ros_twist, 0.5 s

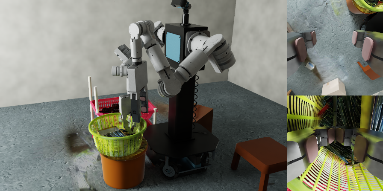R 384 1 357, 0 0 -100, 100 5 0, 16. L 459 415 673, -5 1 -100, -69 -73 3, 102. Camera 901 1675 1273, -32 -88 -34, -94 34 0

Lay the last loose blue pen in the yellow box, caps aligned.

right_twist: {linear: {x: -0.003, y: 0.017, z: -0.013}, angular: {x: -0.01, y: 0.00, z: 0.03}}
right_gripper: {position: 0.029}
left_twist: {linear: {x: 0.000, y: 0.000, z: 0.000}, angular: {x: 0.00, y: 0.00, z: 0.00}}
left_gripper: {position: 0.102}
